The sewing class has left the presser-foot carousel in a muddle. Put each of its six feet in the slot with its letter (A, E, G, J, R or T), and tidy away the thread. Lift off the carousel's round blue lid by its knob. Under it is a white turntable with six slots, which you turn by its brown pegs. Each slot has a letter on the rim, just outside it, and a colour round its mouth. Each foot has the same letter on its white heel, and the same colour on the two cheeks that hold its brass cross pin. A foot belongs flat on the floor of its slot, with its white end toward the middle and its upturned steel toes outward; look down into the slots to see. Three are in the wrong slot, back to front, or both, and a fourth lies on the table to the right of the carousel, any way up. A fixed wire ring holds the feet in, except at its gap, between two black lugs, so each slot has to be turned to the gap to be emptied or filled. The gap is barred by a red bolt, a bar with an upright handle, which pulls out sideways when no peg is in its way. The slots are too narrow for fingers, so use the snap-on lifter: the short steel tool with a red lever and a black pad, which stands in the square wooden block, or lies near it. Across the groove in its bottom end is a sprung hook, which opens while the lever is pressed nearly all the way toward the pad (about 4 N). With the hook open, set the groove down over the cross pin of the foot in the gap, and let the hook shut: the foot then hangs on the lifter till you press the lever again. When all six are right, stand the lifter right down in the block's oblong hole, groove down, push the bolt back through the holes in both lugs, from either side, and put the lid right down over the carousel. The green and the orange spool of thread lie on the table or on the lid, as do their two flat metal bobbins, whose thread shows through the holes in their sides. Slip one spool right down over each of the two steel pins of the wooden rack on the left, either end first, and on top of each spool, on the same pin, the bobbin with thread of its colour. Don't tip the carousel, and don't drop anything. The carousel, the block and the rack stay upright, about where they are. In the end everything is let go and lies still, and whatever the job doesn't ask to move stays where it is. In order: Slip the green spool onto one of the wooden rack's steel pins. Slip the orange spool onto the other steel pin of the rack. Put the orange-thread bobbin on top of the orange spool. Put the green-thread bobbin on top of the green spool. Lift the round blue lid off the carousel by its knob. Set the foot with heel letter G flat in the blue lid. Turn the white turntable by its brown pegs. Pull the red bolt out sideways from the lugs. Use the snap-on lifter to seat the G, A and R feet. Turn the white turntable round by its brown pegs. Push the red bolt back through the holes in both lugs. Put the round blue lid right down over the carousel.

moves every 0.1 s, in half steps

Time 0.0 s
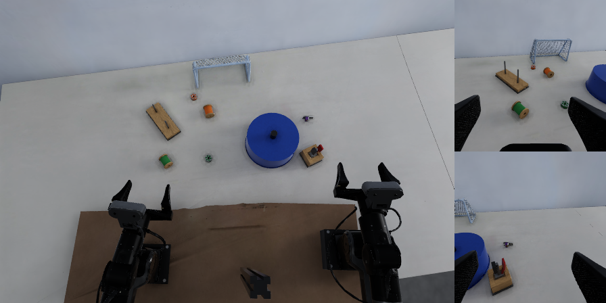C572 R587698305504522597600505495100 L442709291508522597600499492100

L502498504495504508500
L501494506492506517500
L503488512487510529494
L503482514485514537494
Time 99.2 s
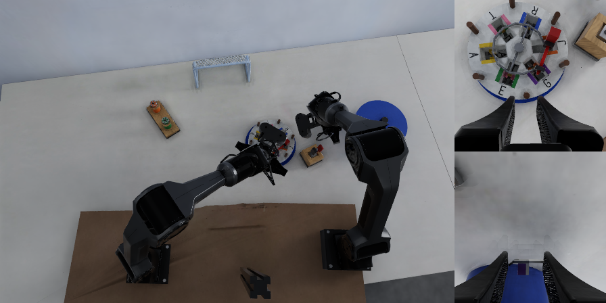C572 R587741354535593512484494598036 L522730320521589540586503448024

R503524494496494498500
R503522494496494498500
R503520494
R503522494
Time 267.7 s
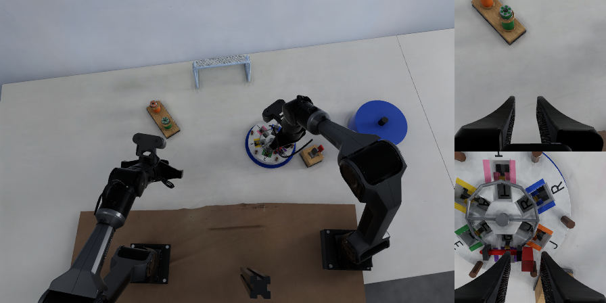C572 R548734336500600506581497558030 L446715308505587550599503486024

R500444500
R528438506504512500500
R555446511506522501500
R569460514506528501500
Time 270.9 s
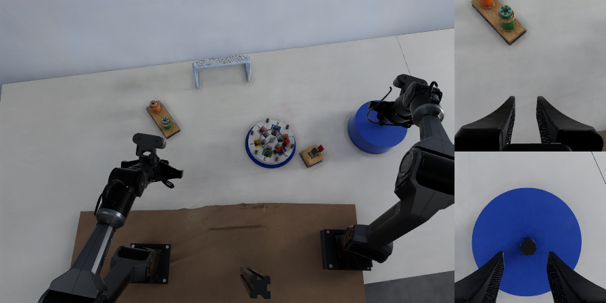C572 R622720348516594529591497459044 L446715308505587550599503486024

R513512511504506502500
R509514511
R505512510
R503510506
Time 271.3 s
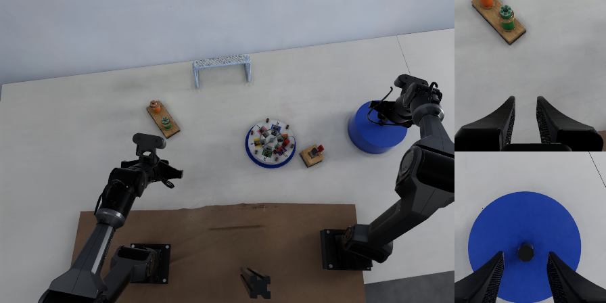C572 R623721349517594530591497458044 L446715308505587550599503486024

R504508504
R502506502
R502506502
R502506502
R502506502
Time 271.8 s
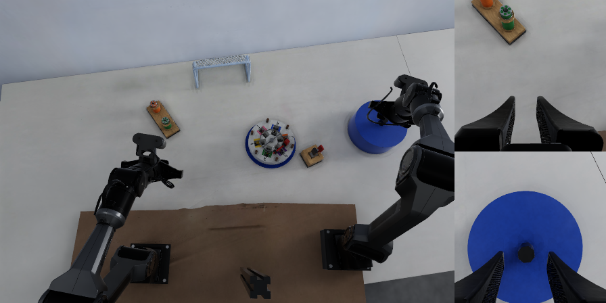C572 R623722349516594530590498457044 L446715308505587550599503486024

R502502502
hold
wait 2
R500510504
R500520504
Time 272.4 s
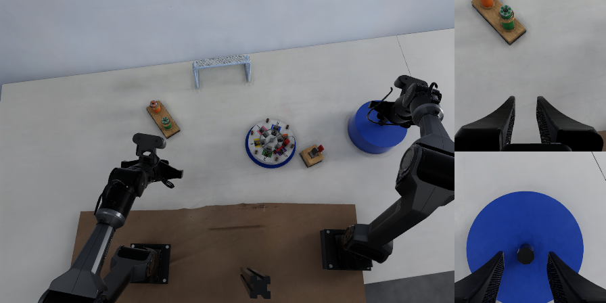C572 R624723349516594530590499457044 L446715308505587550599503486024

R500526504
R496526500
R494522497
R492522495
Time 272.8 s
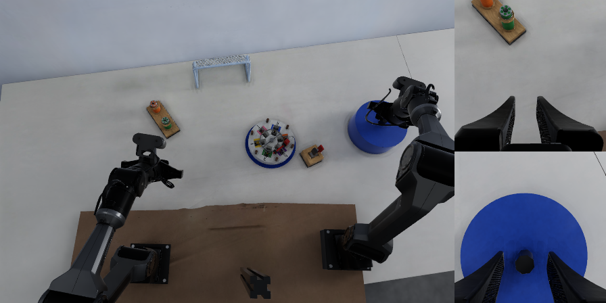C572 R624726350517594531590499456044 L446715308505587550599503486024

R492522497
R492524497
R492522495
R492518495
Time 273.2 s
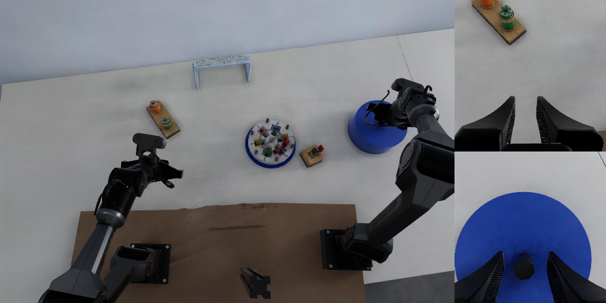C572 R624728351517594531590499456044 L446715308505587550599503486024

R490512495
R490510495
R490508495
R490508495
R490508495
R490506495
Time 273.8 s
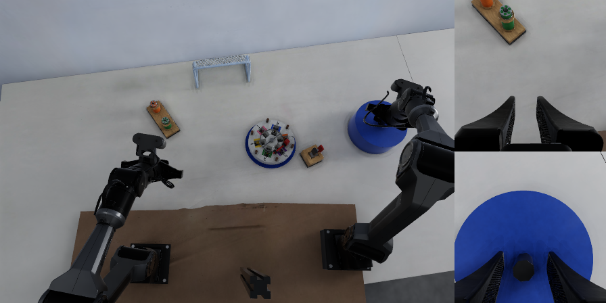C572 R624729350517594531590499456044 L446715308505587550599503486024

R494506495
R496504498
hold
hold
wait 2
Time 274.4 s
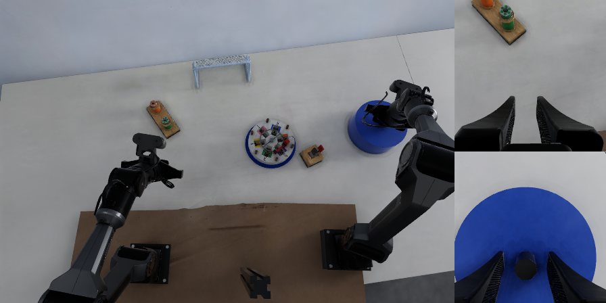C572 R624729350516594530590499456044 L446715308505587550599503486024

R500500500500500500465
R500500500500500500465
R500500498500500500479
R500500498500500500490
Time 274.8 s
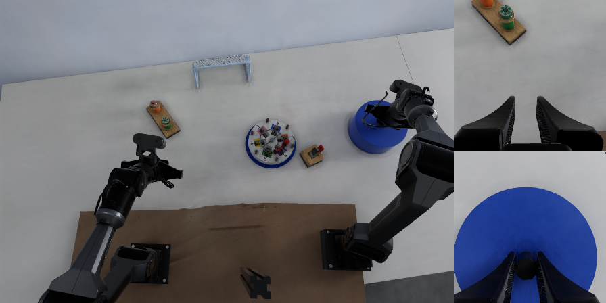C572 R624729350516594530590499456021 L446715308505587550599503486024

R500500500500500500490
R500500500498500500490
R500482500
R500462500
R500430500
R502402504
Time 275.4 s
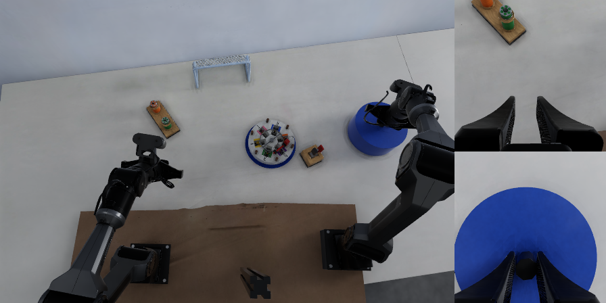C572 R623726348515595527590499456021 L446715308505587550599503486024

R501380510506498497490
R499372512508496497490
R461382505506486497490
R424394495504476496490
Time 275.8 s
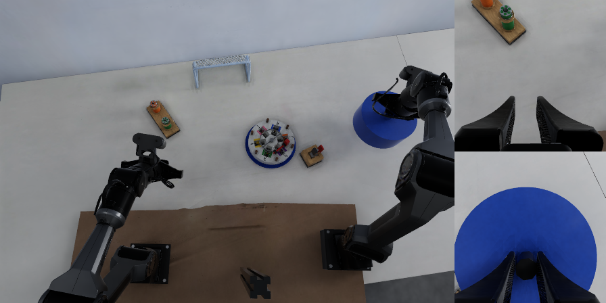C572 R620710349514595528591499458021 L446715308505587550599503486024

R406416494504470496490
R408432494504468496490
R416446493504470496490
R444462493504480498490
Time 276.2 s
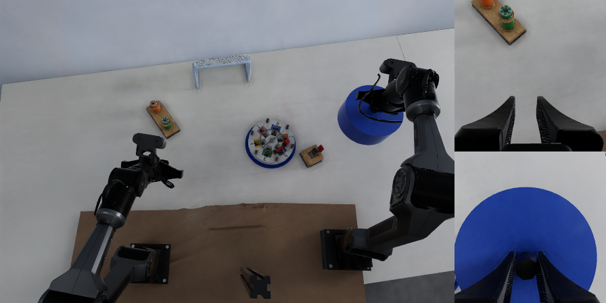C572 R605702348509595531596499474021 L446715308505587550599503486024

R443470491502480498490
R435472490504478498490
R421470489504474498490
R440472493504480498490
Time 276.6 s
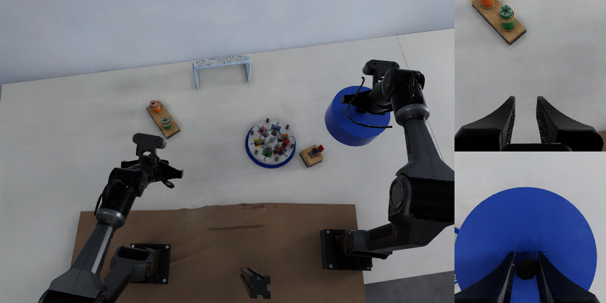C572 R594700347506595532599499485021 L446715308505587550599503486024

R440476493504480498490
R433480490504478498490
R421480489504474498490
R442480493504480498490
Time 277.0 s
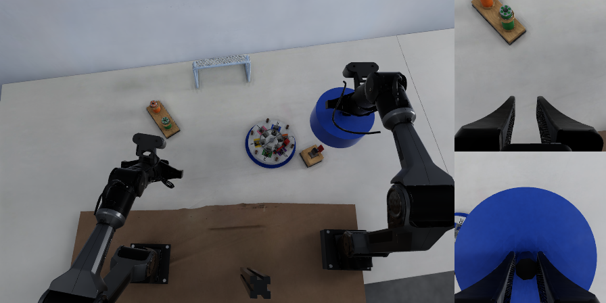C572 R582699345501595532600500497021 L446715308505587550599503486024

R442480493504480498490
R435482490504480498490
R421484489504476498490
R442484493504482498490
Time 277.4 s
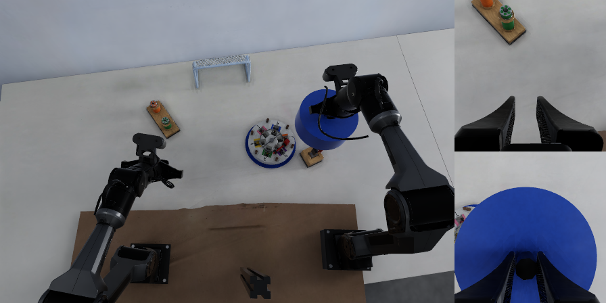C572 R570699344497595532600500510021 L446715308505587550599503486024

R444486493504482498490
R438488493506480499490
R424492491506476497490
R444490497506482499490
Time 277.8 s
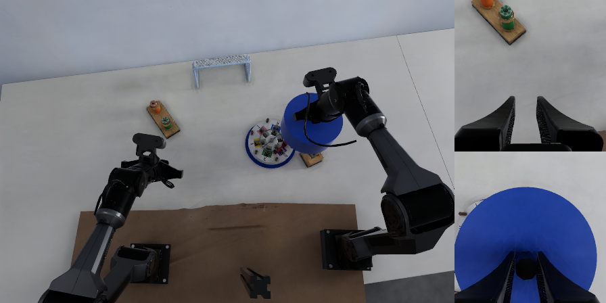C572 R559700341494595531598500521021 L446715308505587550599503486024

R446496501506482499490
R440504503506480499490
R424510501506476499490
R442504503508482501490
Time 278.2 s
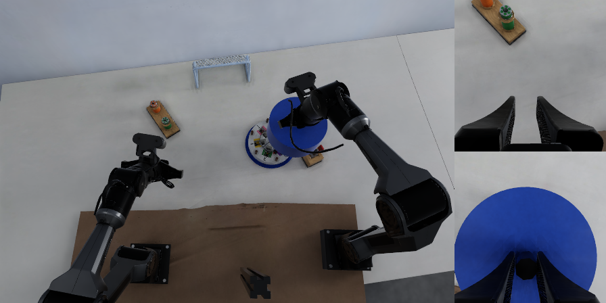C572 R549703339490595530595499533021 L446715308505587550599503486024

R445508505508484501490
R449512506508484501490
R447516505506484501490
R451514504506486501490
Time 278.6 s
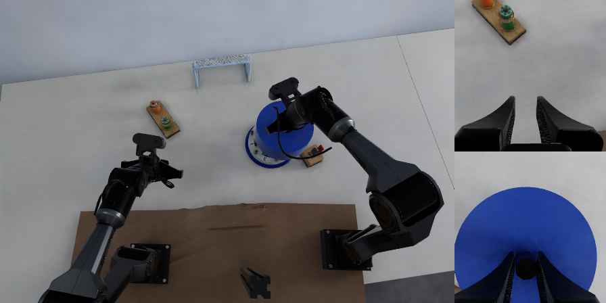C572 R541707339488595529591500541021 L446715308505587550599503486024

R463508505506488501490
R475508508506492501490
R485508509506494501490
R491508509506496501490
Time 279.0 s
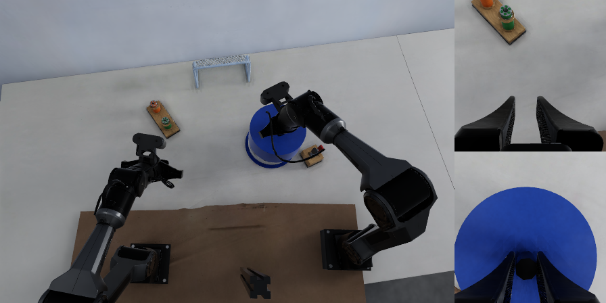C572 R537710338486595529590500544021 L446715308505587550599503486024

R491506509506496501490
R491504511506498501490
R493504511506498501490
R497506512506498501490
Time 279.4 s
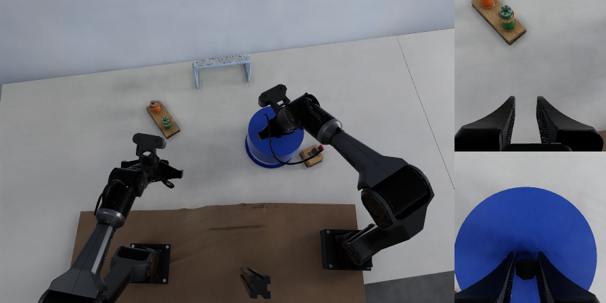C572 R536713338486595528589500545021 L446715308505587550599503486024

R499500512506498501490
R499496512506498501490
R497490512506498501490
R497488512506498501490
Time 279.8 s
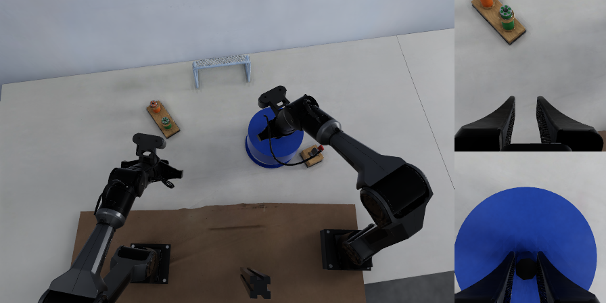C572 R536714338486595528589500545021 L446715308505587550599503486024

R499488510506498501490
R499488510506498501490
R499488510
R499490508
R497490506
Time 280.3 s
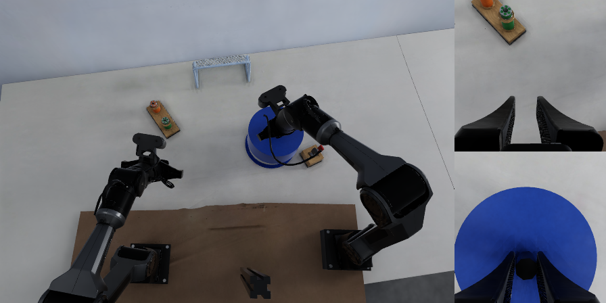C572 R536714339486595529589499545021 L446715308505587550599503486024

R497490506
R498492504
R498492504
R498494504
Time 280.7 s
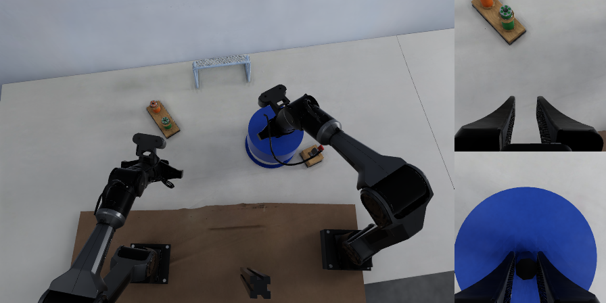C572 R536714339486594530589499545021 L446715308505587550599503486024

R498496502
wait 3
R500506500
R500510500
R500514500
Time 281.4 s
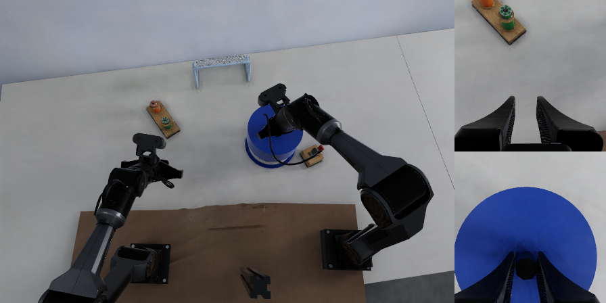C572 R536713340485594531589499546021 L446715308505587550599503486024

R502522498
R502524496
R505530492
R505534492
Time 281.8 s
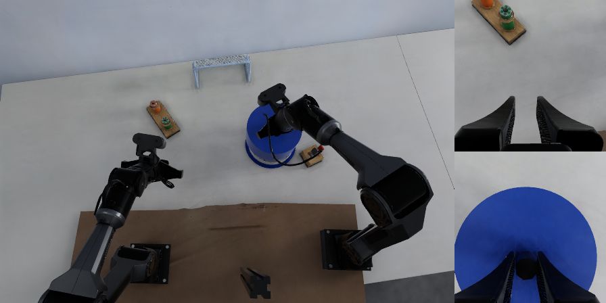C572 R535714340484593533589499546021 L446715308505587550599503486024

R505534492
R505534492
R505534492
R505534492
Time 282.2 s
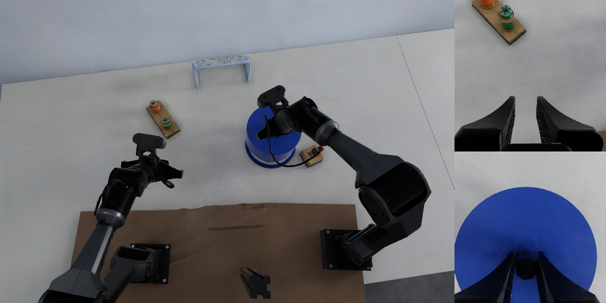C572 R535717341484593533589499546021 L446715308505587550599503486024

R505528492
R505524490
R505520490
R505520490
R505518490
